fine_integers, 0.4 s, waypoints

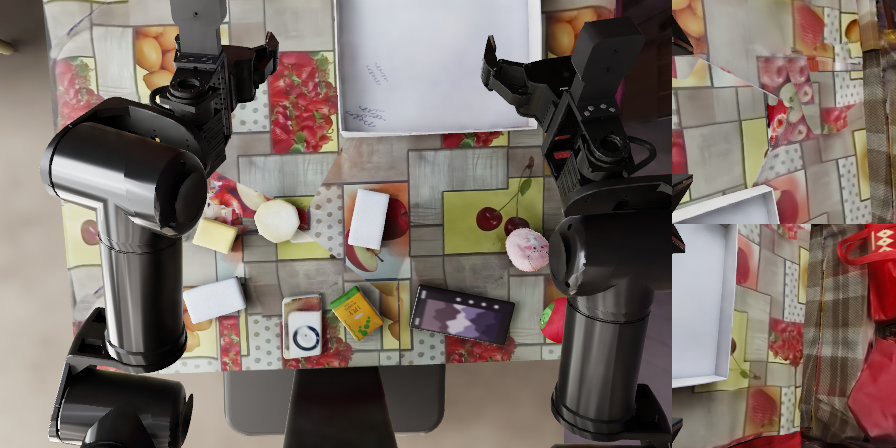R 459 -226 192, 79 12 -60, 14 -99 0, 107. L 452 141 149, 58 -6 -81, -7 -100 2, 84. Camera 296 18 875, -11 -1 -99, 1 -100 1
45921,-22643,19174,-27411,-1984,-13802,10740,45230,14115,14850,29477,-952,9525,8422

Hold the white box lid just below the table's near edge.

45921,-22644,19174,-27411,-1984,-13802,10740,45414,7499,11456,30716,68,5637,6171
